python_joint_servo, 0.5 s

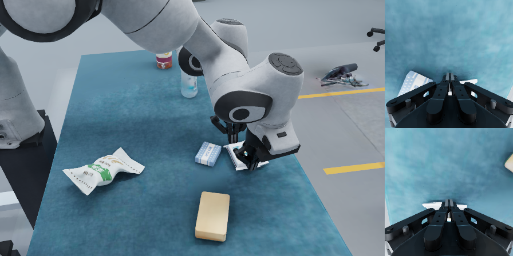R joints 17 39 -5 -102 22 141 34, 638 -71 35, -2 19 -98, -99 -14 -1, 1. L joints -7 38 -9 -108 -9 150 -138, 623 46 29, 4 -19 -98, 100 -6 5, 1. Camera 358 -638 642, 16 77 -62, 98 -21 0
right.servo_j([0.305, 0.686, -0.079, -1.772, 0.375, 2.454, 0.597])
right.gripper.move(0.001)
left.servo_j([-0.130, 0.661, -0.158, -1.879, -0.164, 2.620, -2.410])
left.gripper.move(0.001)

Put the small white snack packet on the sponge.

right.servo_j([0.325, 0.619, -0.092, -1.764, 0.359, 2.389, 0.648])
right.gripper.move(0.000)
left.servo_j([-0.140, 0.571, -0.155, -1.878, -0.162, 2.521, -2.450])
left.gripper.move(0.000)
